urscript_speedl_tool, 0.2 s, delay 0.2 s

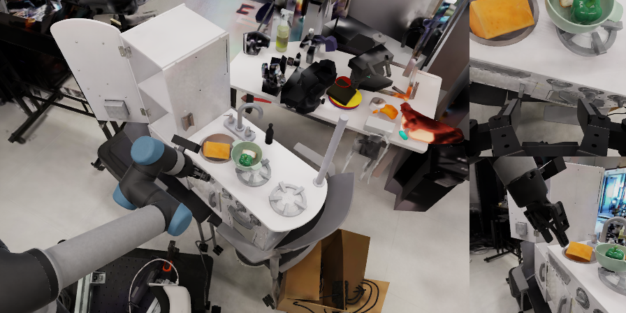R -123 905 575, 38 87 30, 82 -17 -55, 55. Camera 1304, -1 81 58, 100 1 0

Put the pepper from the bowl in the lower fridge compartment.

speedl(in_tool([0.228, 0.101, 0.139, 0.28, -0.13, -0.23]), a=5)
rq_move(89)
